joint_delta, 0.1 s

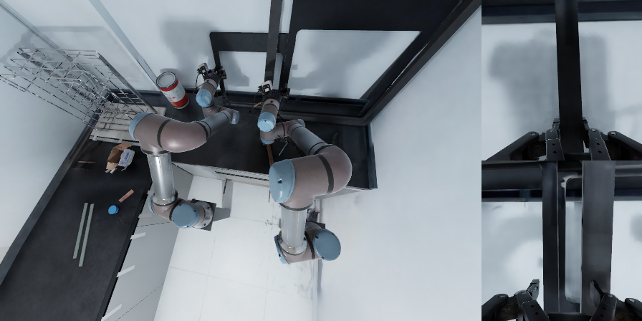R joints 109 -54 95 -206 -115 5, 751 -30 291, 97 -11 -22, 10 99 -3, 76. L joints 79 -49 90 -207 -79 -2, 870 340 263, 97 1 -24, -1 100 0, 33. Camera 81 -5 954, 30 14 -94, 18 -98 -9

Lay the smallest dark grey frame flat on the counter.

R518511481511493508500 L524500496498479506467
